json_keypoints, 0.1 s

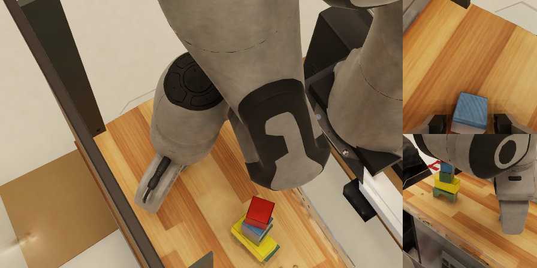R 301 -86 19, 7 -12 -99, -85 -53 0, 44. Camera 432 216 851, -20 -35 -91, -87 50 0
{"arm": {"points": [292.2, -71.8, 138.0, 327.8, -69.4, 19.1, 273.6, -103.5, 19.4]}}

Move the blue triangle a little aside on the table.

{"arm": {"points": [292.2, -71.9, 138.1, 326.5, -70.4, 19.4, 275.8, -101.7, 19.3]}}
